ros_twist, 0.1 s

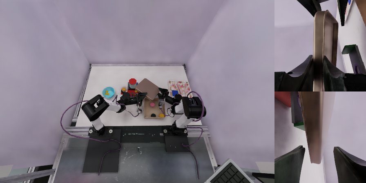R 326 -188 120, 57 82 -7, 30 -12 95, 48. L 265 -64 166, 21 -97 -9, 5 10 -99, 16. Camera -164 14 945, 51 -1 -86, 0 -100 1

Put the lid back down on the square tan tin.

right_twist: {linear: {x: 0.003, y: 0.000, z: 0.005}, angular: {x: 0.00, y: 0.00, z: 0.00}}
right_gripper: {position: 0.042}
left_twist: {linear: {x: 0.000, y: 0.000, z: 0.000}, angular: {x: 0.00, y: 0.00, z: 0.00}}
left_gripper: {position: 0.000}
